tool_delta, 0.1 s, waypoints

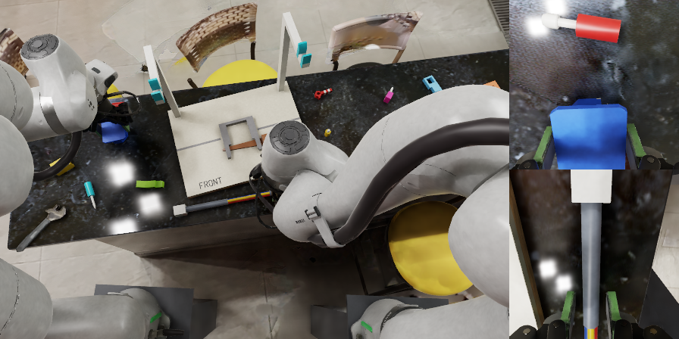R 43 904 246, -3 100 -1, 19 -1 -98, 28. L -389 874 413, 1 100 -2, 98 0 21, 61. Camera 917, -1 95 32, 100 1 0

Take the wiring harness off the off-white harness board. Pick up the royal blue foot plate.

R501502499500501499499 L504498455500503501460
